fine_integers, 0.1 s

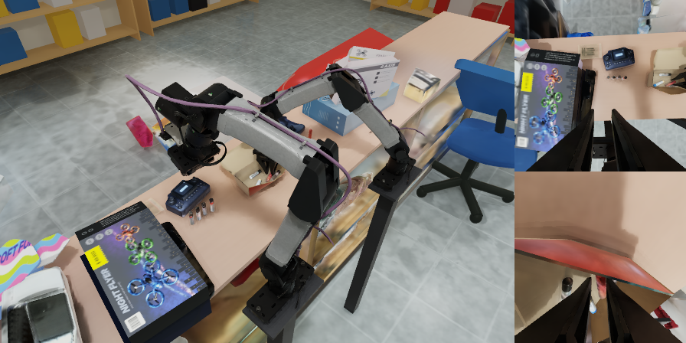R 323 -10 22, -14 10 -99, -95 -28 10, 19. L 273 352 294, 44 -1 -90, -2 -100 0, 23. Camera -289 714 857, 51 -55 -66, -73 -68 0
32280,-1007,2232,24997,-18788,-2629,1912,27301,35212,29374,30561,-379,7057,2306

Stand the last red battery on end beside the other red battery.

32459,-809,1242,25052,-18697,-2563,1910,27300,35211,29378,30556,-378,7082,2259
